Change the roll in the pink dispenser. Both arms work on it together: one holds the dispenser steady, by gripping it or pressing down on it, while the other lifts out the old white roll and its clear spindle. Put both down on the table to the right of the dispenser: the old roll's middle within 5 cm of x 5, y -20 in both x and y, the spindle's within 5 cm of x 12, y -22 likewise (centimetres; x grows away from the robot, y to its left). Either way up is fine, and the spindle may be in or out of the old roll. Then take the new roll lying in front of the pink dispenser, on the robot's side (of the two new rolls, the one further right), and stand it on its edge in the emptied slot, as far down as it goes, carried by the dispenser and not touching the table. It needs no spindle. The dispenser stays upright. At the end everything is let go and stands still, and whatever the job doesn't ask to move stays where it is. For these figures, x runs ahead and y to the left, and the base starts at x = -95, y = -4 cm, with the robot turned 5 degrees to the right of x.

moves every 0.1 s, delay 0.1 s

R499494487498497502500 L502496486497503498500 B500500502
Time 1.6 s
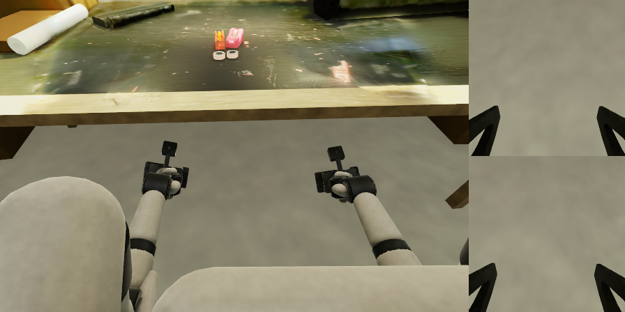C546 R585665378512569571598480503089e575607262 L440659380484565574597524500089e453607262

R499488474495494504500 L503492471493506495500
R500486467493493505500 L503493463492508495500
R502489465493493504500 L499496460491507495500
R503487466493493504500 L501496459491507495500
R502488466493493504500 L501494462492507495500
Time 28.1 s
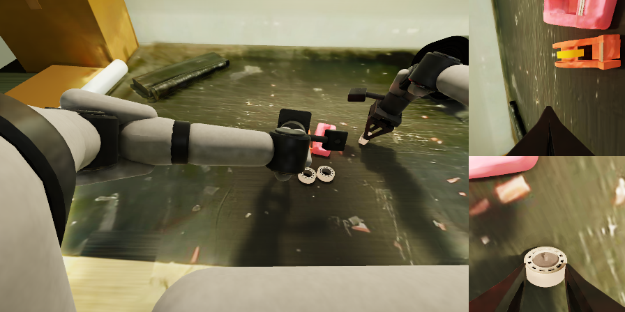C545 R597611381479597509547502588035e605540290 L536592368527550582492586450000e450546303

R507499502511501515490 L465489509496488485500e471526482
R507500501510502515490 L465489509496488485500e474528480
R506501502510502515490 L465492508495489486500
R507496501510502515490 L463494508494489486500
R508492500510502515490 L463491509495488486500
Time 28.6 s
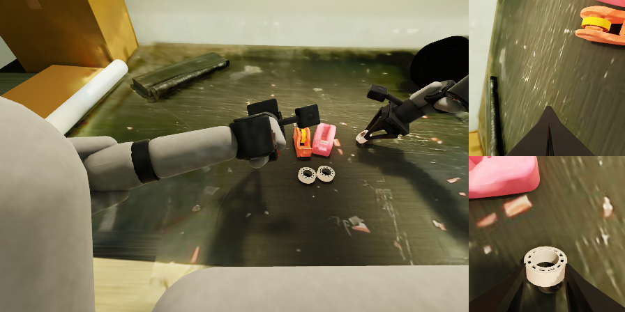C545 R596610381450583524547502588034e612545282 L522589371527551582525578443000e438558295

R512486498510502514490 L465490508496488486500
R512482495510502514490 L466491507496489486500e489526480
R509491481509499513490 L466492507496489487500e492526480
R504502470508497512490 L469494505495490488500
R503509474504498507490 L477496503496493492500
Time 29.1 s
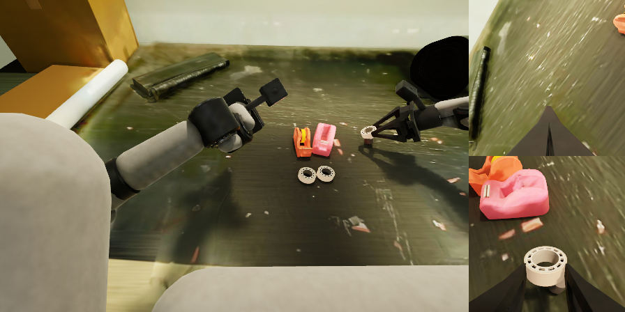C545 R597604376428560535545501590034e616548273 L507585374526552581554562443000e432570286

R504509476503498506490 L479494504497493493500
R500501479505497507490 L478494504497493493500
R502501480505498506490 L479492505498493493500
R502505483503498505490 L485493503498495494500
R503506489502499503490 L491494502499497498500
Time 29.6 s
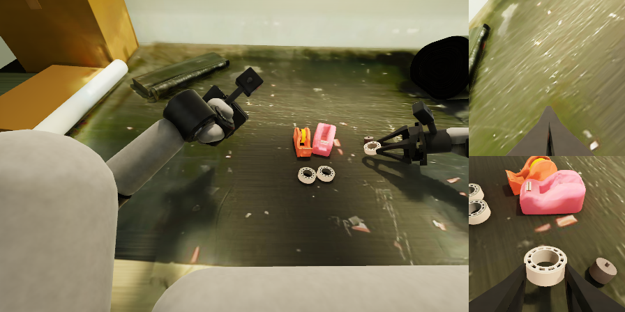C545 R596608364418547535540501592034e620549266 L498584375526554580568549445000e431576281

R504506495502500502490 L495494502
R505505497 L497493502
R505502500 L496492502
R504502501502501500490 L496492502
R505503502502501501504 L496492502
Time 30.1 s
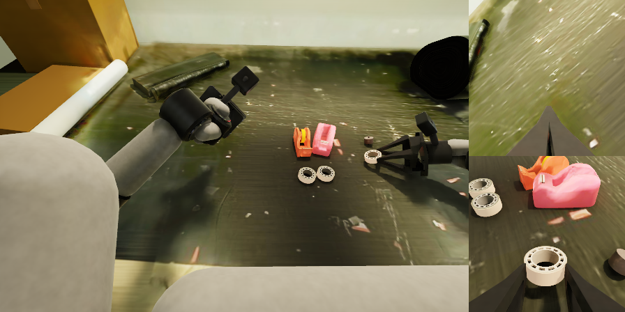C545 R596611360416543534538501593034e620551264 L497585375526554580569547446000e432577280

R505505502501501501490 L497494502
R503505502501501501493 L497495502
R503502503502500500493 L498496502
R503500503501500499493 L499497501
R502500502 L499497501
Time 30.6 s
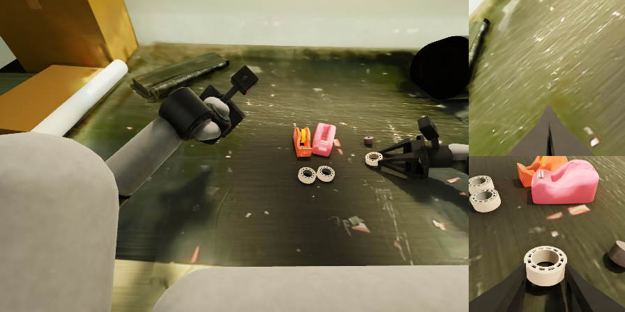C545 R597613360415540534538501592034e619554264 L497584375525554580569548446000e432577280

R503499502 L499498501
R502499502
R502499502
R502499502
R502499501
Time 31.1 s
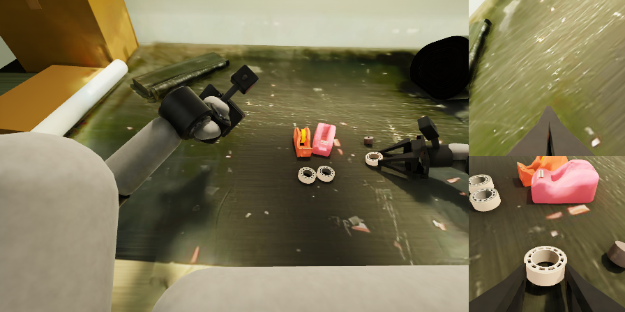C545 R597613360415541534538501593034e619554264 L496584375525554580569548446000e432577280

hold
hold
R501498501500501500517
R501498501500501500517
R504491499500501500519
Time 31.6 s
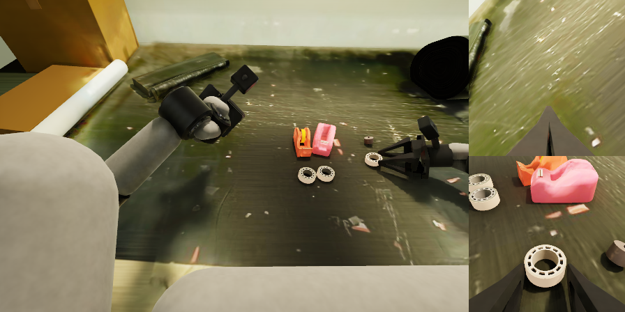C545 R597613360416541535538500592044e619554264 L496584375525554580569548446000e432577280

R506485497500500500509
R504481496500500499508
R499481494500500499505
R484489491500499499500
R472500486498498497500
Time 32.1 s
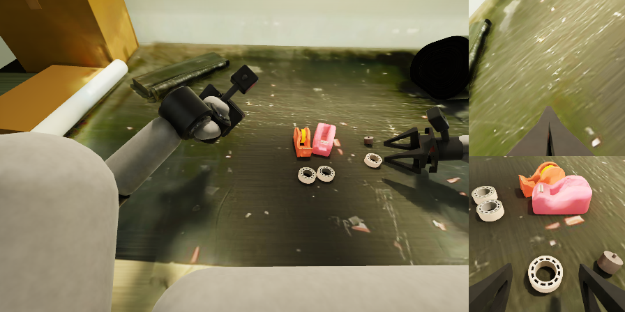C545 R597606359416541535538499592060e621548263 L496584375525554580569548446000e432577280

R474504487498498498500
R475503488498499498500
R474503487498499497500
R474503487498498498500
R477502489499499497500
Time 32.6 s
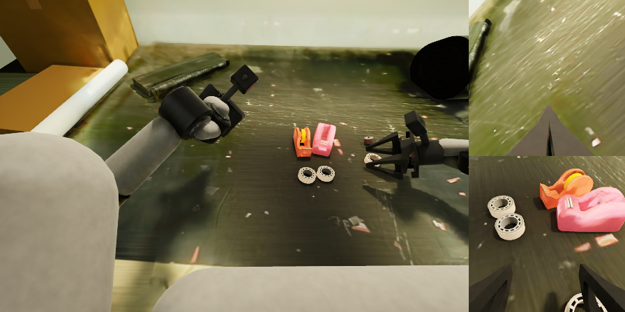C545 R583606354416544532535500594061e622540260 L496584375525554580569548446000e432577280

R476502489499499497500
R474502487499498498500
R487501493
R490501494
R489501494499499499500
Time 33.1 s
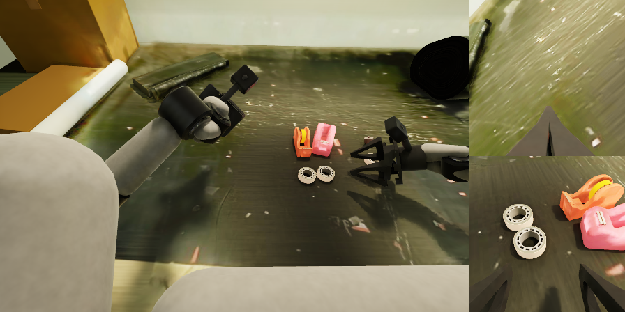C545 R573608350417547530534499594061e622537260 L496584375525554580569548446000e432577280

R487501493
R490500495499500499500
R491500495
R493501495499499499500
R494501496
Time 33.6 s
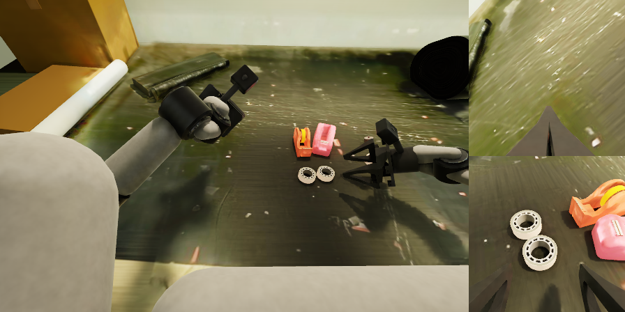C545 R568608348417548529533500594061e622536259 L496584375525554580569548446000e432577280

R493501496
R492500496499500499500
R495500497
R498499498
hold
